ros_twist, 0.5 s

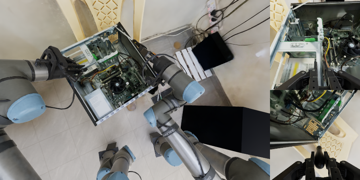R 657 -98 726, 84 38 -39, 5 67 75, 27. L 641 211 647, 25 -59 -77, -92 -39 1, 16. Camera 409 47 1180, 13 -14 -98, -20 -97 12

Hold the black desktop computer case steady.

right_twist: {linear: {x: -0.007, y: 0.013, z: -0.004}, angular: {x: 0.95, y: 0.41, z: -0.44}}
right_gripper: {position: 0.000}
left_twist: {linear: {x: 0.000, y: 0.001, z: 0.000}, angular: {x: 0.00, y: 0.00, z: 0.00}}
left_gripper: {position: 0.000}
